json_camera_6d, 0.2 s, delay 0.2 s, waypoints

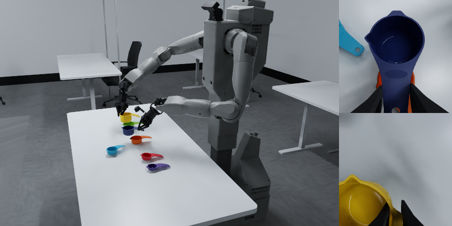R -346 16 2182, -13 98 -18, -97 -8 25, 14. L -190 93 1978, -64 71 29, 8 -32 94, 33. Base. Camera 873, 0 -94 -34
{"right": {"position": [-0.346, 0.016, 2.182], "rotation": [-0.226, -0.206, -0.952, -0.966, -0.082, 0.247], "gripper": 0.014}, "left": {"position": [-0.190, 0.093, 1.978], "rotation": [-0.760, -0.633, -0.146, 0.083, -0.317, 0.945], "gripper": 0.033}, "base": [0.000, 0.000, 0.000]}

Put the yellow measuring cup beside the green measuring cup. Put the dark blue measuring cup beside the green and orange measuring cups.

{"right": {"position": [-0.352, 0.010, 2.206], "rotation": [-0.146, -0.178, -0.973, -0.986, -0.054, 0.158], "gripper": 0.000}, "left": {"position": [-0.191, 0.080, 1.999], "rotation": [-0.755, -0.616, -0.227, -0.017, -0.326, 0.945], "gripper": 0.022}, "base": [0.000, 0.000, 0.000]}
